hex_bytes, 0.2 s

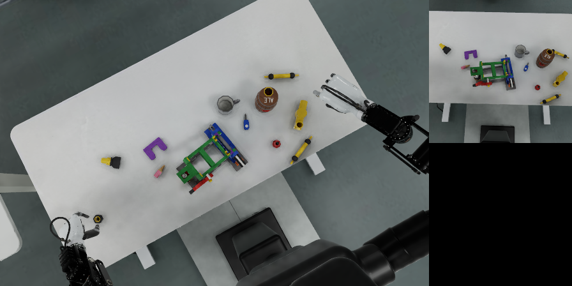R 324 1141 253, -35 93 -15, -73 -18 66, 30, tips -67 132 180, -67 177 195, -65 125 143, -84 131 131, -103 137 120. L -411 1351 -120, 43 85 31, -78 18 60, 40, tips 38 109 195, 41 180 210, 45 124 155, 66 127 146, 87 134 139. Camera 1395, 0 99 11, 100 0 0

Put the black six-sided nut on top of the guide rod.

80080080080080080099380080080080080080080080080080080080080080080083581D8BA80080080081D800800800800800800800800800800800800800800800
